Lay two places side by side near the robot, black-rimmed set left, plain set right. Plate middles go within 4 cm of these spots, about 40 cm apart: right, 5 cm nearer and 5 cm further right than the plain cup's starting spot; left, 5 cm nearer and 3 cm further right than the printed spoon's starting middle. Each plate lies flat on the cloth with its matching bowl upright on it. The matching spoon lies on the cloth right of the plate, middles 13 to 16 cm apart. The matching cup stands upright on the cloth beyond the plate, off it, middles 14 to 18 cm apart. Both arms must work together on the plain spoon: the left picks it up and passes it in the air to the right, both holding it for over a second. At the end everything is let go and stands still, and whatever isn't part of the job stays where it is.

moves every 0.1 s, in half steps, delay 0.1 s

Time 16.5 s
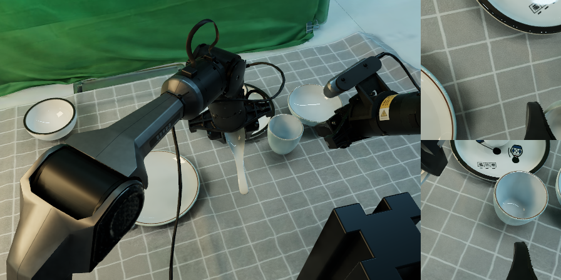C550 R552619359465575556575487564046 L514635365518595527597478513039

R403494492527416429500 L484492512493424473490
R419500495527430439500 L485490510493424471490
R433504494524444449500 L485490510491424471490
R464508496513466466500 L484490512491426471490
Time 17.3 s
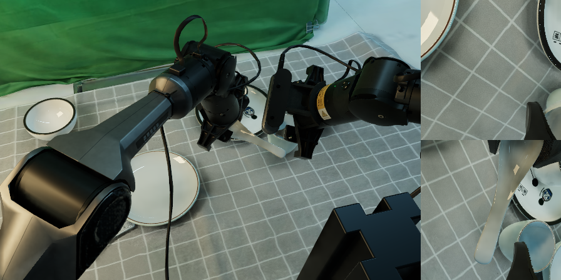C550 R533617358470579553518450585046 L512631366520592533544461581038

R501508498 L487496509494446478490
R499506498 L490498508497468487490
R499504498 L492502508500484494490
L492504506501494498490
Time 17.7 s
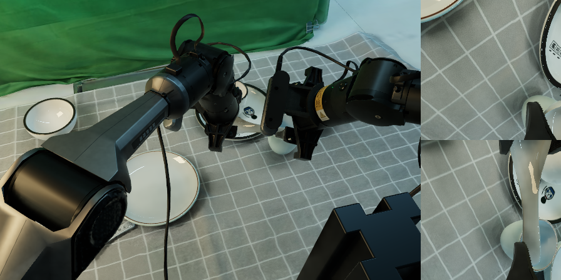C550 R533617357471580552517450585046 L511629367520591535517462591038

L492504506
L492504506
L492504506
L492504506
L495502505
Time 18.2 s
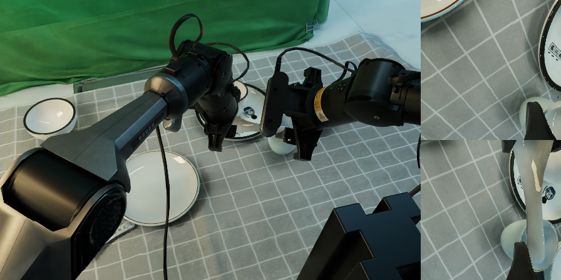C550 R533618357471580552516450585046 L511630367520591535515461591038

hold
hold
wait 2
R492516506
R484532512
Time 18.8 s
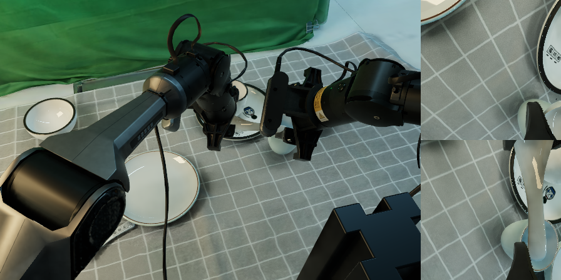C550 R533618357472580552517450585046 L510630368520591536515461591038

R478544521
R476550527
R481544526
R487536524
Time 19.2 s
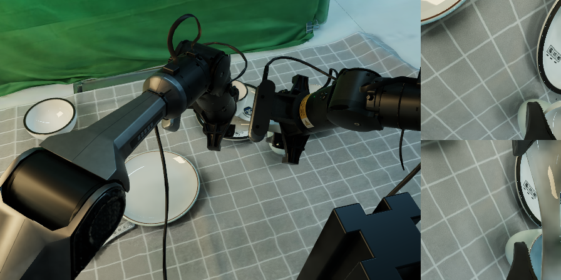C550 R529625360472581552516450585046 L510630368520591536515461591038

R495522517
R499512510
R501506504
R503504503
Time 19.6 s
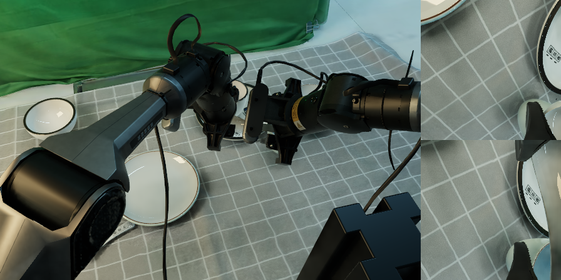C550 R528628363472581552516450585046 L510630368520591536515461591038

R503504503
R502504501
R500502500502500501460
R500500500500500500460
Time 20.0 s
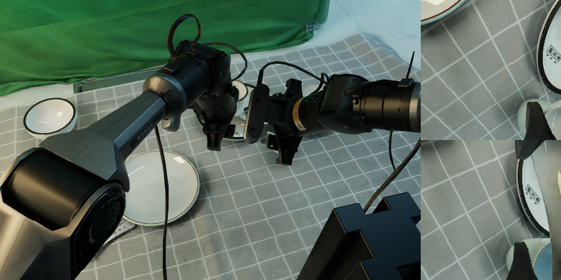C550 R528628363471580552516450585046 L510630368520591536515461591038

R500500500500500500470
R498500499500498500486
R500500500500500500486
R500500500500500500486
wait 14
L501500498500500500527
L501500498500500500527
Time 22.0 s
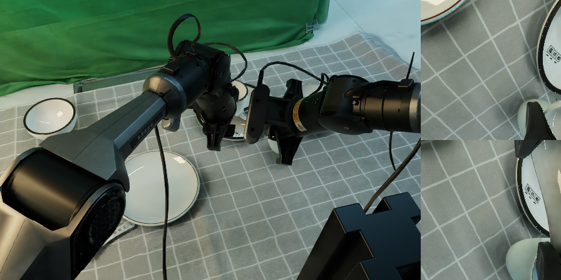C550 R528628363472580553516450585014 L510630368520591536515461591040

L501500498500500500522
hold
L495478488
L489454478
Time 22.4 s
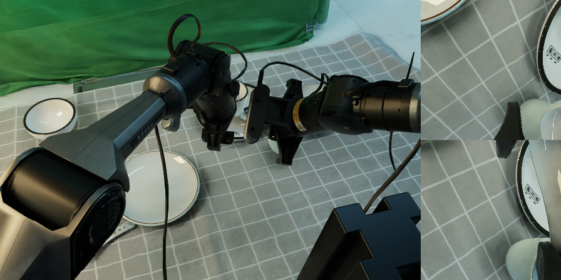C550 R528628363472580553516450585014 L510629368520591536515461591064

R526502488494506500490 L479446455501514513500
R552504477487512501490 L470450436500526525500
R590512460472524505490 L468486427500548548460
R617520449461532508490 L469520421499566564460
